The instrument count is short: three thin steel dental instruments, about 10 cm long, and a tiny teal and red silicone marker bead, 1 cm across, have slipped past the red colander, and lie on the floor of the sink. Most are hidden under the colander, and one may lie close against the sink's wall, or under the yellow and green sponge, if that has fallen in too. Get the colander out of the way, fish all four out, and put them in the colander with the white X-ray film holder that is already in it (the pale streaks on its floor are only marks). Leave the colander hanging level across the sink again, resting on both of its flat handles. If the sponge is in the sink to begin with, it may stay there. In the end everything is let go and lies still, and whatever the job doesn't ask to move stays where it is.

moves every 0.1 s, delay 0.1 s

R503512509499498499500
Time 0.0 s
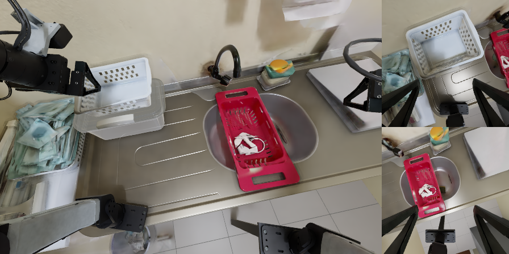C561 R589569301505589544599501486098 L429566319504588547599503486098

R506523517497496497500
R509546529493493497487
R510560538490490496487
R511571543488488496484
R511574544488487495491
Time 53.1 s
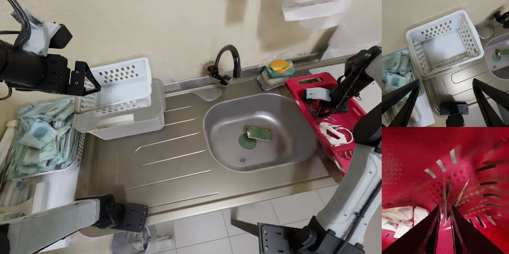C561 R624640340501600497532502595021 L429566319504588547599503486098

R497470502506508498500
R493448500511514496500
R491432500515519494500
R474441496512530497500
R459457495509539500500
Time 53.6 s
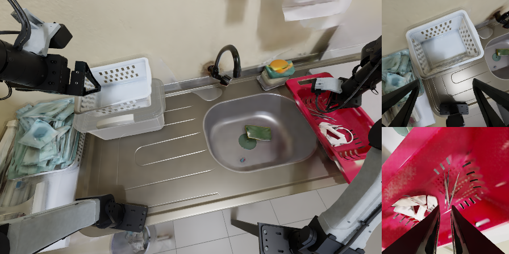C561 R622619338506599510549488587021 L429566319504588547599503486098

R436485490503546506508
R424503487499551509508
R422510485498554509509
R426508487499556508505
R433512490501557507507
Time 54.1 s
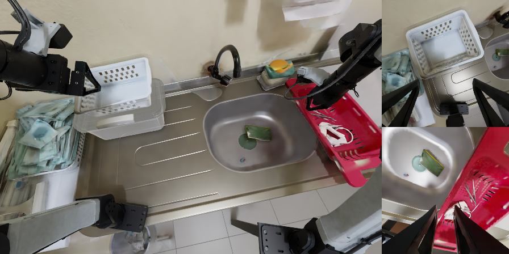C561 R591614330502600505587496549033 L429566319504588547599503486098

R439519494503558507505
R445538496503558505500
R449552500503558504500
R456568503502556503500
R463576506503555502500
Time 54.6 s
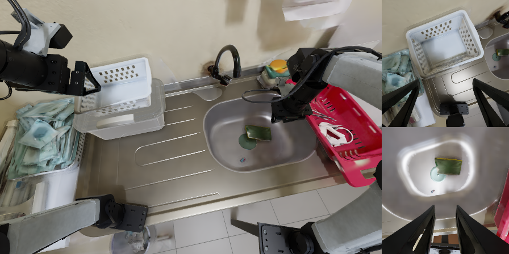C561 R567628322500600501599501487037 L429566319504588547599503486098

R469583506502553502500
R470589502501551502500
R473582493501540501500
R475573487503530500500
R480562481504522500500
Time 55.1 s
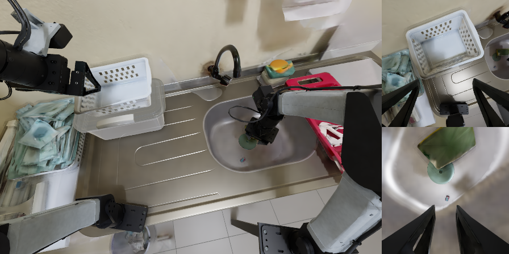C561 R555656316498600498578500438037 L429566319504588547599503486098

R483556478504517499500
R488546478502512499500
R491538481500508498500
R495526491501505498500
R498519496501503498500
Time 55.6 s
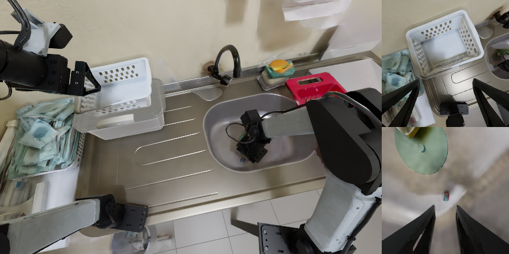C561 R550670306498600498569500427038 L429566319504588547599503486098

R500514498
R501513496
R502513494498500497500
R502513493498499497500
R503512493498499497500
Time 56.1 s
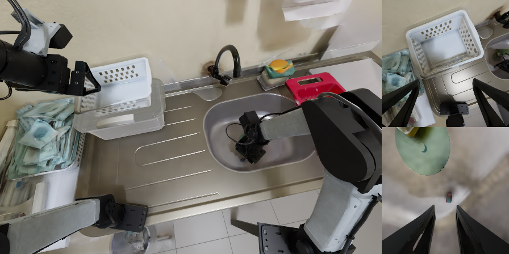C561 R549671307497600500567502426038 L429566319504588547599503486098

R503508495499499497500
R503503499
R502500502
R502500501
hold
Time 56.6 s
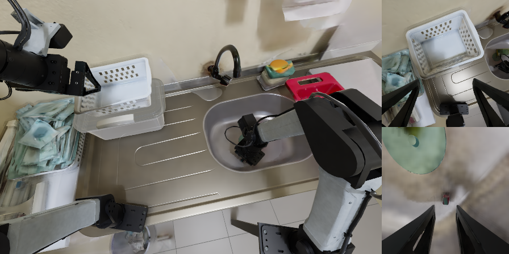C561 R550673306500600499568500427038 L429566319504588547599503486098

hold
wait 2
R500504500499501501500
R501509501499502501500
R501513501499503501500
R500513504500504501500
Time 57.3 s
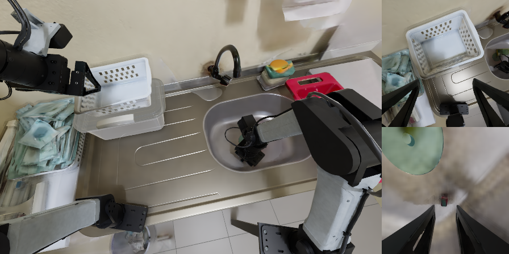C561 R550676304501600497568497427038 L429566319504588547599503486098

R499510507502503501500
R498507508503503502500
R499505509503502502500
R499504508502502501500
R499503505
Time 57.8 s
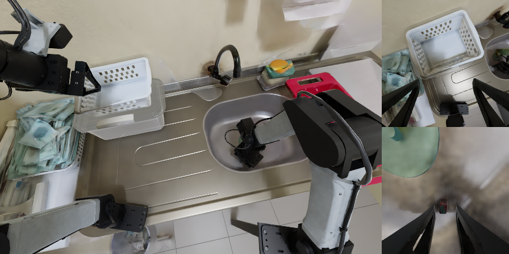C561 R550680305500600498566498425038 L429566319504588547599503486098

R499501505
R500500506
R500500506
R500500506
R499500505
R499500503
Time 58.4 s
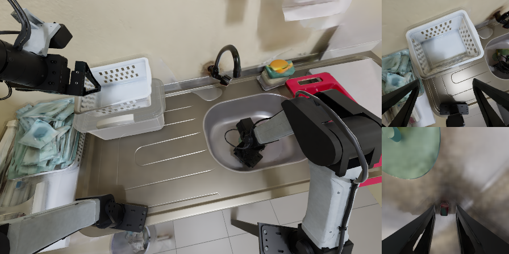C561 R550680306500600498566498425038 L429566319504588547599503486098

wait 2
R500501500
R500503500
R500503500
R500503500
R499503500
R499503500
R500503500
R500503500
R499503500
R500503500
R500503500500500501470
R500503500500500501470
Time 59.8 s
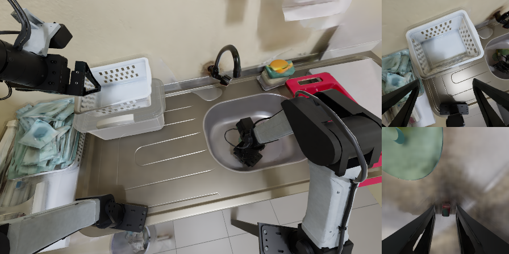C561 R550680307500600499566500425024 L429566319504588547599503486098

R501503497499500500484
R502503494
R502503494
R501503494
R502503494
R502503494
R501503494
R502503494
R502503494
R502503494
R505491496496499499500
R509479499494499499500
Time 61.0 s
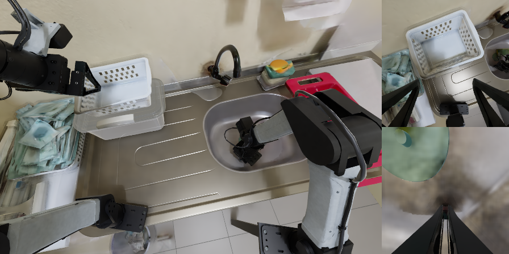C561 R550680307500600500566500424010 L429566319504588547599503486098

R514457511494498498500
R517437524496498499500
R519418532500497499500
R522411531502496498500
R526411518501496496500
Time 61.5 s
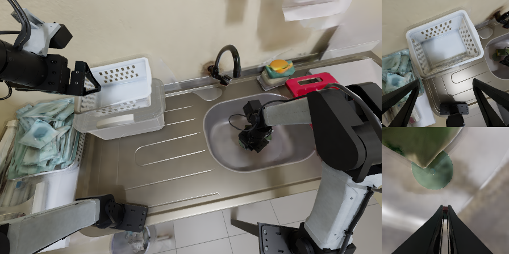C561 R555660320500600500564501423010 L429566319504588547599503486098

R530413508500495495500
R533413504501495494500
R536412505503495494500
R545418511505495494500
R554425516506494493500
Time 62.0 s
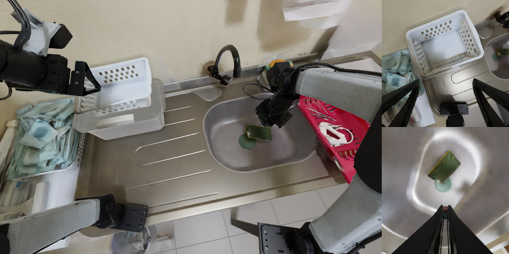C561 R567630330503600508564504424010 L429566319504588547599503486098

R566445521507494492500
R573461524507494490500
R577482524505494490500
R578496526503494490500
R577501528504494491500
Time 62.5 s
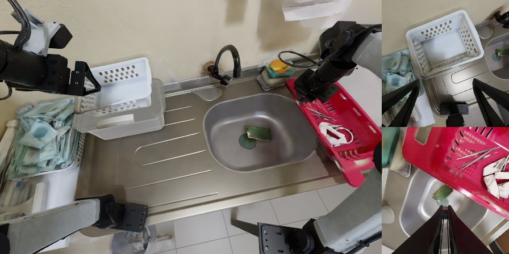C561 R597616342512598519564507423010 L429566319504588547599503486098

R576498530506494491500
R564504527505495492500
R553512525504495494500
R533528517499496497500
R520539511495497500500
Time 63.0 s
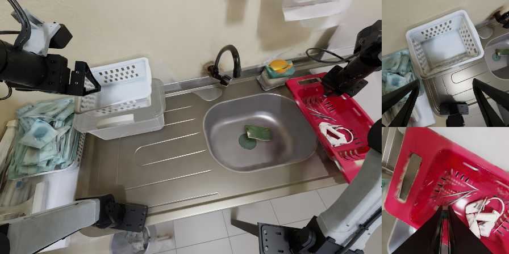C561 R624623351517596521564505423010 L429566319504588547599503486098

R508543507494497501500
R505543505494498501500
R504532504496498501500
R505523507498498500500
R504508508
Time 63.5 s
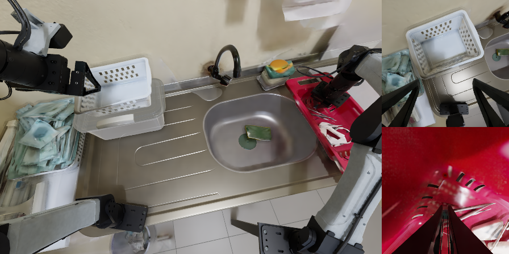C561 R625642351513599510564499423010 L429566319504588547599503486098

R503499507502498498500
R502498504
R502496504501498498500
R502496504501498498500
R502496504501498498500
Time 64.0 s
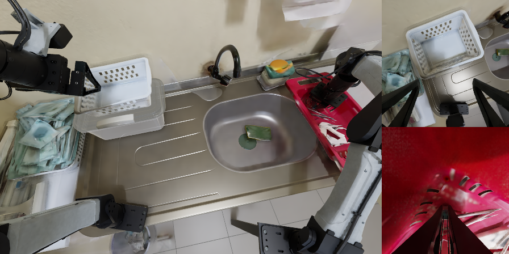C561 R625643352513599510564500423010 L429566319504588547599503486098

R502497503
R502498503
R501498502
R501498501
hold
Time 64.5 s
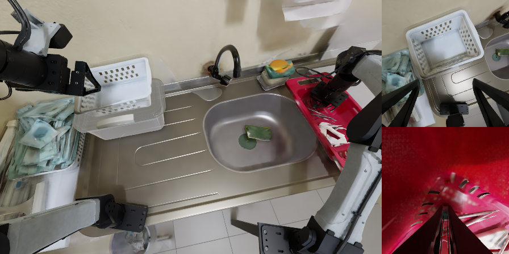C561 R626642353514598511565499424010 L429566319504588547599503486098

hold
hold
R500499500500500501517
R500499500500500501517
R499499500500500501511
R498500498
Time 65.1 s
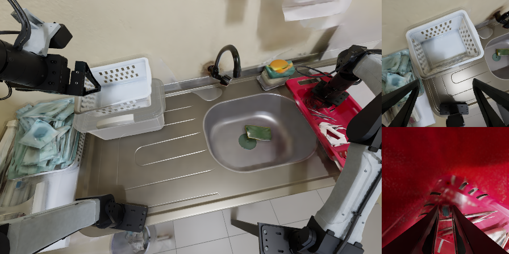C561 R626641354515598512565500424025 L429566319504588547599503486098

R495489494497493500500
R493477490496487498500
R492455487497480495500
R493433486499475493500
R488421483502469489500
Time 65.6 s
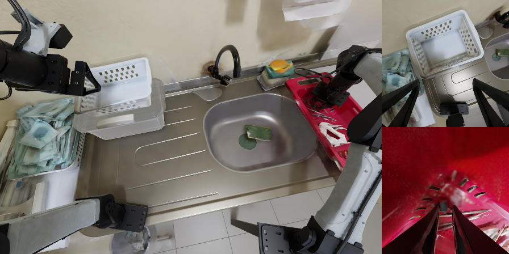C561 R625637350514599509576495435025 L429566319504588547599503486098

R484420480505465487500
R473443467505460486508
R467463462506457485508
R464480456507456485510
R464484458509456485506
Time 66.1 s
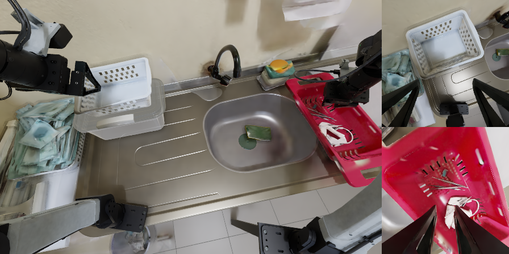C561 R614620332519597518596485476035 L429566319504588547599503486098

R469483466510460487507
R472483473510464489505
R477485484510473492505
R479490486508479495500
R485492495506486498500
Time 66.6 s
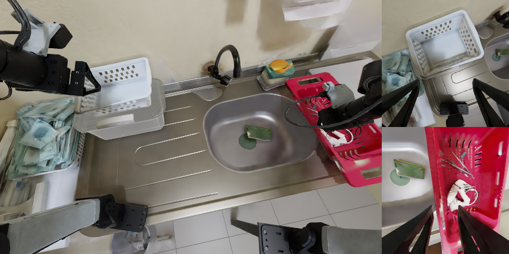C561 R605618316521593530596474512044 L429566319504588547599503486098

R490493500505491499500
R493493504505495500500
R493494503505497501500
R492494502504497502500
R492495502504498502500
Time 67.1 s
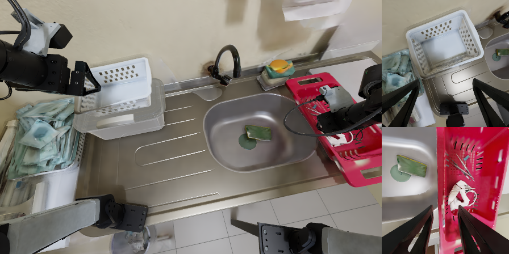C561 R605618315521592532594472518044 L429566319504588547599503486098

R493495502504498501500
R495496501503499501500
R498498501
hold
hold
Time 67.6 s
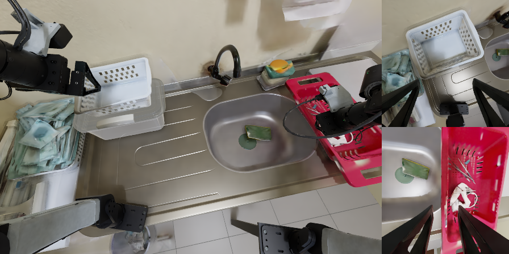C561 R603616316519591536594473519044 L429566319504588547599503486098

hold
hold
R503513505
R505525510
R507536513
R508543514
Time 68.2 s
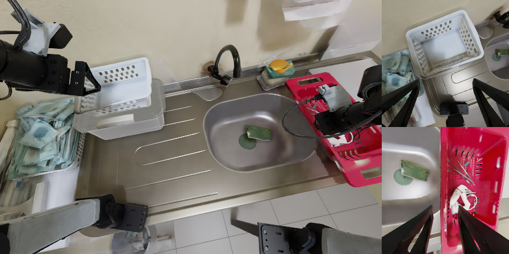C561 R603621318519591537594473519044 L429566319504588547599503486098

R508537515
R509530515
R508518511
R505512506
R503508502
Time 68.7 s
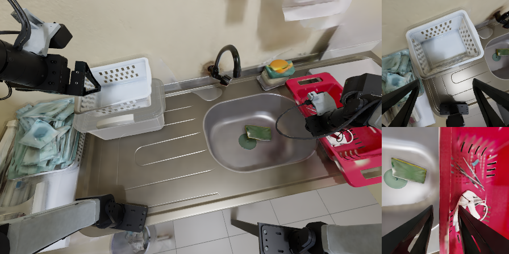C561 R605630322519591537594472518044 L429566319504588547599503486098

R502508500
R501509498
R501509498
R500509498
R500506498
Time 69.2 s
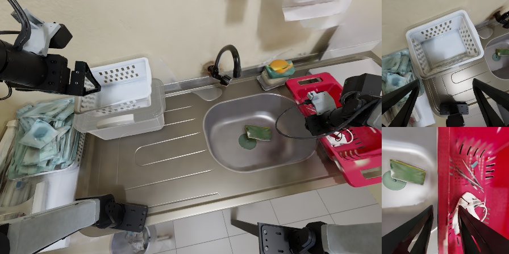C561 R605631323519591537594473519044 L429566319504588547599503486098

R500503498
hold
R500500500500500500460
R501500500500500500460
R501500500500500500476
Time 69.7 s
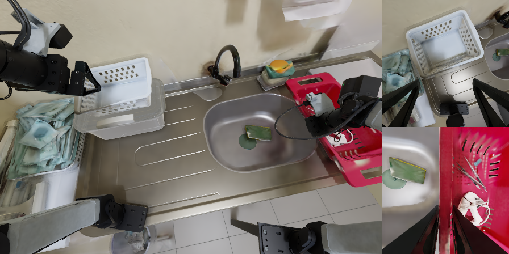C561 R605632322519591536594473519012 L429566319504588547599503486098

R500500500500500500488
R500500500500500500488
R500500500500500500488
R499488497499501498490
R498476495498501496490
R487466492499503495490
R477456490500504494490
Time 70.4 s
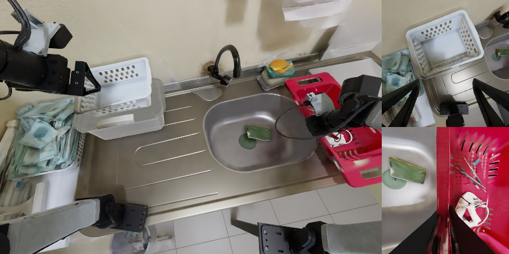C561 R604631321519592534595474519012 L429566319504588547599503486098

R458459488502504494490
R448464489504506493490
R442472487505507493490
R441479484504509494490
R445484483503510494490
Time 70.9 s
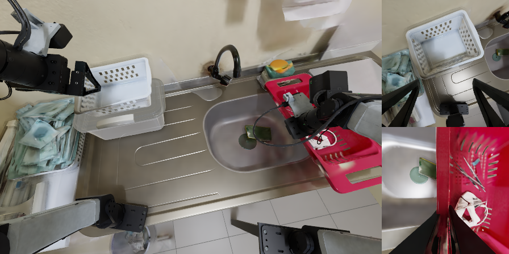C561 R577625315518594530593474526012 L429566319504588547599503486098

R449486484503512493490
R451489486503512492490
R452492487502512492490
R458493493501511492490
R462493497502510492490
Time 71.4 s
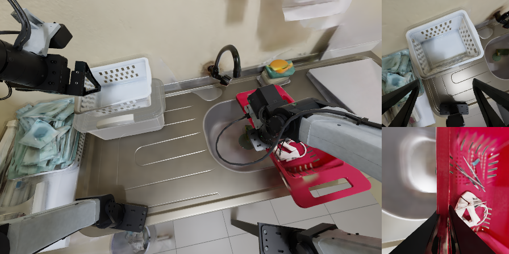C561 R550627306520595523593474527012 L429566319504588547599503486098

R473489502504508493490
R482488504506506493490
R496486506506506493490
R505485507506505492490
R509484508506504492490
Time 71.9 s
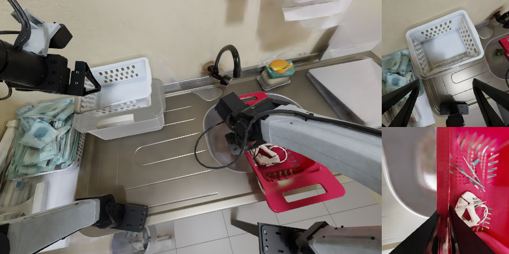C561 R539629304521596520593475525012 L429566319504588547599503486098

R510484509507503492490
R509484509507502492490
R509484509507502493490
R508486509506502493490
R508489507505502494490
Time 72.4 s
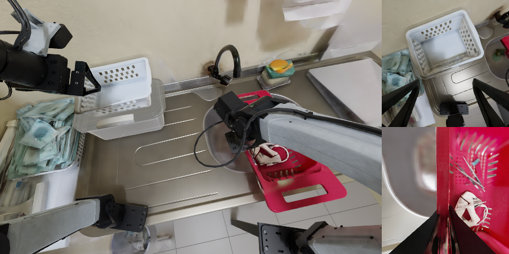C561 R539627306524595522593471522012 L429566319504588547599503486098

R507493504504501495490
R505497501502500497490
R503498500
hold
hold
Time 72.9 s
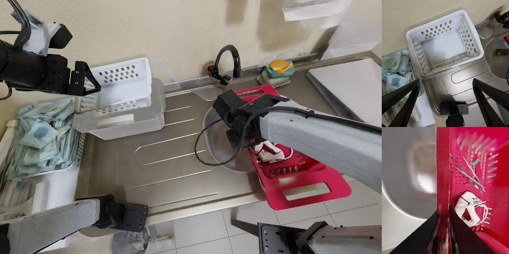C561 R541625307528593525592467521012 L429566319504588547599503486098

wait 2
R499504506
R497510512
R496513518
R494517523
R494516527
R494513530
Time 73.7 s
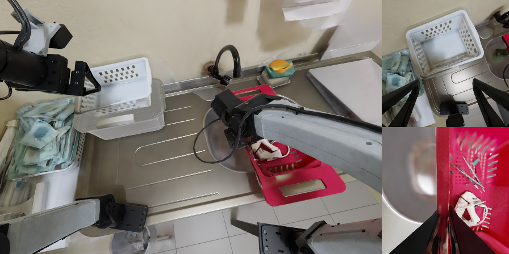C561 R540629310529593524592466521012 L429566319504588547599503486098

R493510533
R492510535502499502490
R492514531504499502490
R491519527506499502490
R491523520508499502490
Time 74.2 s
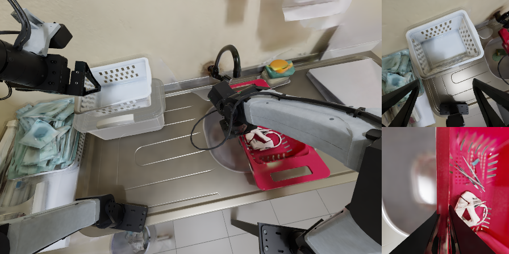C561 R537631320527592527592467520012 L429566319504588547599503486098

R490527516509500503490
R491530510508500504490
R491532505506500505490
R490531504504500506490
R490529504504500506490
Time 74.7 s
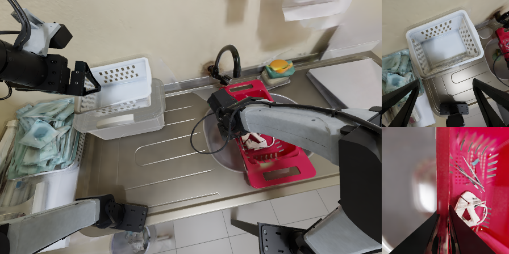C561 R536639322524591534593468518012 L429566319504588547599503486098

R492527503502500505490
R493527501501500504490
R494522501500500503490
R494517501499500503490
R494513501499499503490
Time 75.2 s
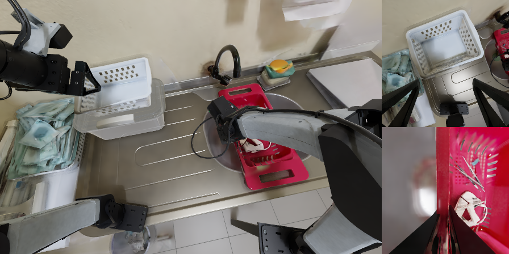C561 R535645322523590536594469517012 L429566319504588547599503486098

R494512501499499503490
R494512501
R495512500
R495511499
R496507498
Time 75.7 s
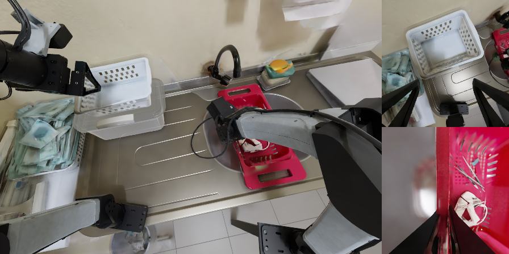C561 R535647323522591536594470517012 L429566319504588547599503486098

R497504499
R498501499
hold
hold
R501503499
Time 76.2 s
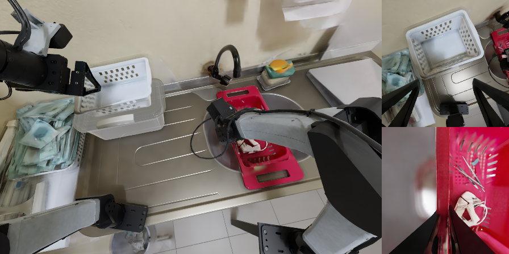C561 R534647323521591536594471518012 L429566319504588547599503486098

R501505499
R500505499
R500504499
R500504499
R500504499
R500504499
R500504499
R500504499
R500504499
R500504499
R500504499
R500504499500500500528
R500503499500500500528
R501502498499500500527
R501495498499500500506
R498482495
R495471490
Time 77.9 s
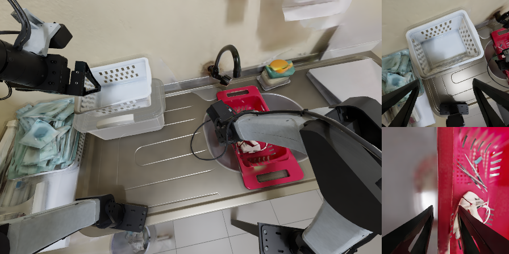C561 R534650323521591536594471518044 L429566319504588547599503486098

R497450482500500504506
R500430479502501508506
R512421478502502515513
R522427473499501519511
R527445471494500519513
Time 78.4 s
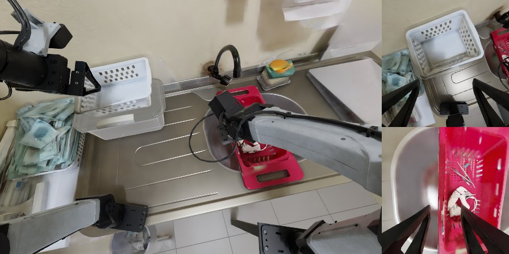C561 R534627317511591541596480517059 L429566319504588547599503486098

R526458471492498517507
R515470474492496514507
R508476477494495512500
R502482483496496509500
R499486488498496507500
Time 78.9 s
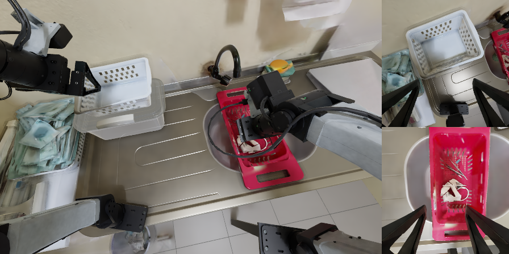C561 R543616312499594535598495517069 L429566319504588547599503486098

R498489492499497505500
R498489494500498504500
R499489495500499504500
R499489496500499504500
R499489497501499503500
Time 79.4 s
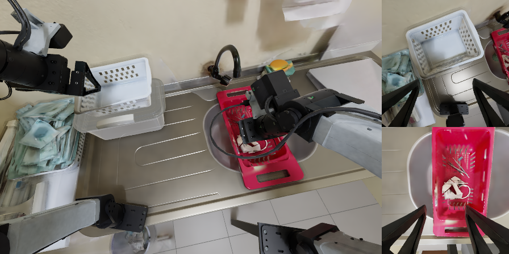C561 R543615310496594533598498519069 L429566319504588547599503486098

R499492499
R499494501
R499497502
R500498502
R500498502
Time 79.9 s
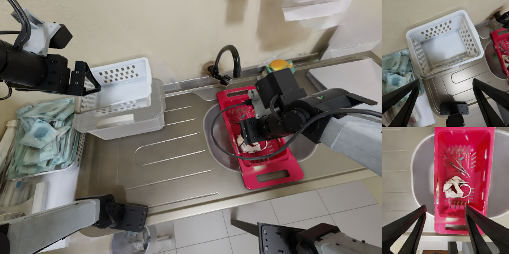C561 R543614309494594534598500520069 L429566319504588547599503486098

R500499502
R500499502
hold
hold
hold
hold
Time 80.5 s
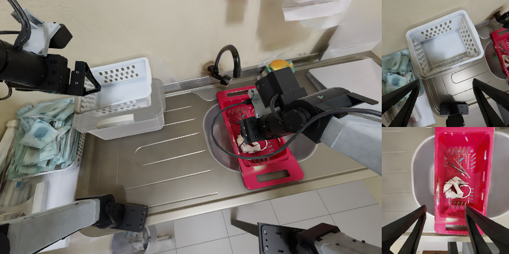C561 R543613309494594534598500520069 L429566319504588547599503486098

hold
hold
hold
hold
hold
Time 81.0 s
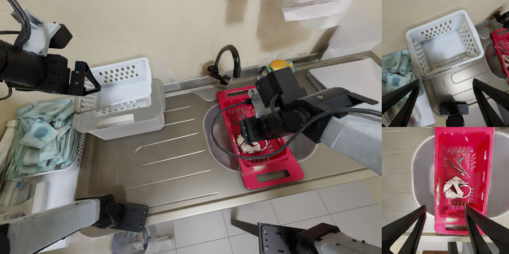C561 R543613309494594534598500520069 L429566319504588547599503486098

hold
hold
hold
hold
hold
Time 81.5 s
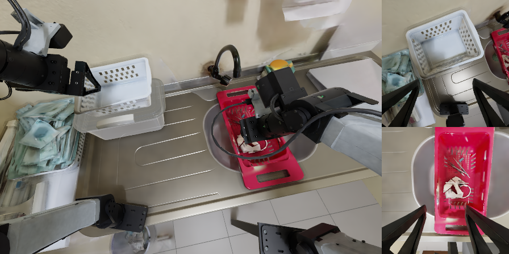C561 R543613309494594534598500520069 L429566319504588547599503486098

done
